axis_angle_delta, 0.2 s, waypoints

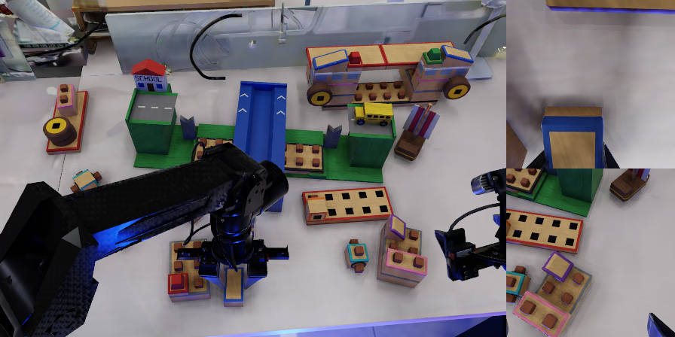R 258 -313 177, 68 17 -71, 25 -97 0, 85. L 237 18 19, -26 0 -96, -2 -100 0, 31. Camera -2 0 710, 56 -2 -83, -2 -100 1

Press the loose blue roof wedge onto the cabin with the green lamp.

right position: 0.0 0.0 0.0; gripper: 8.7
left rotation: 0.44 -0.73 -0.52 0.1; gripper: 0.0
